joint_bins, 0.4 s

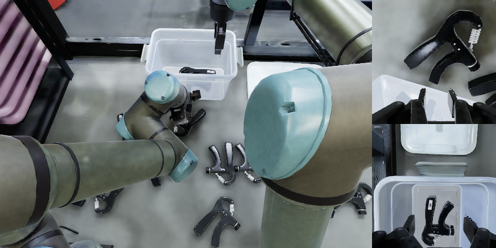R joints 99 -57 66 -100 -90 -80, 692 -62 203, 0 0 -100, -100 2 0, 73. L joints 45 -72 126 -170 -76 -53, 539 48 80, 47 -12 -87, -15 96 -22, 35. Camera 75 1 765, 47 5 -88, 5 -100 -2

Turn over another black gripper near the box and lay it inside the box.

128 128 128 128 128 128 212 112 140 139 94 157 170 102
